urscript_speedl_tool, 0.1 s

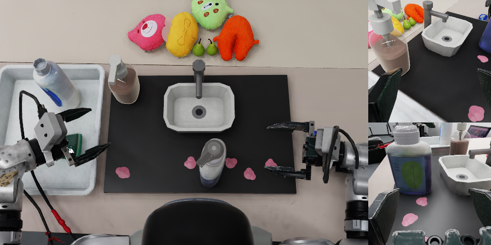R 138 759 212, -99 10 13, 13 0 99, 75. L -200 725 246, 81 31 49, 52 0 -86, 75. Camera 849, -4 94 33, 100 4 0

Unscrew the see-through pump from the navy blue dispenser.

speedl(in_tool([0.040, 0.032, 0.120, 1.11, -0.53, -0.16]), a=5) # right
rq_move(17) # right
speedl(in_tool([0.104, 0.181, 0.171, -0.28, -0.13, 0.09]), a=5) # left
rq_move(25) # left
